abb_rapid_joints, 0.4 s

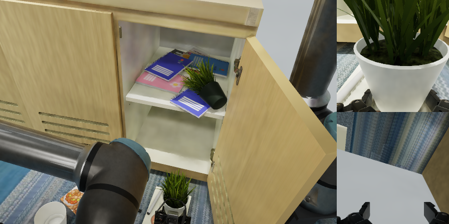R joints 15 -99 91 -91 -64 -71, 364 -852 870, 47 -2 -88, 2 100 -1, 88. L joints -17 8 77 -171 -28 86, 192 -150 27, 85 -23 -47, -26 -96 0, 86. Camera -326 -4 1006, 77 -13 -63, -11 -99 6
T_ROB_R: MoveAbsJ [15.4,-99.1,90.8,-91.3,-63.7,-71.0], vmax, fine, tool0;
T_ROB_R: g_MoveTo 87.6;
T_ROB_L: MoveAbsJ [-17.4,8.3,77.1,-171.3,-28.2,85.6], vmax, fine, tool0;
T_ROB_L: g_MoveTo 86.2;

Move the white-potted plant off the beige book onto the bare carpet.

T_ROB_L: MoveAbsJ [-17.6,6.2,79.7,-171.1,-28.2,84.7], vmax, fine, tool0;
T_ROB_L: g_MoveTo 45.7;
